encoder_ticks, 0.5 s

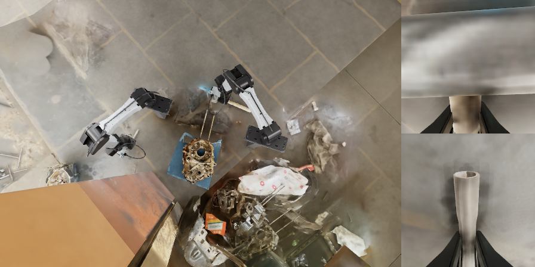R joints -29 177 75 6 2 -21, 235 -448 17, -10 2 -99, -15 -99 0, 15. L joints -132 179 91 -4 -1 -37, -233 45 18, 2 0 -100, -100 7 -2, 22. Camera 217 33 1542, -12 -4 -99, -32 95 0
1717,4058,2906,2114,2073,1813,15,550,4079,3088,2004,2035,1622,22

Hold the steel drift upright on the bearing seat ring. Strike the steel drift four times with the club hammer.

1717,4049,2899,2113,2073,1813,94,550,4067,3077,2008,2038,1622,98
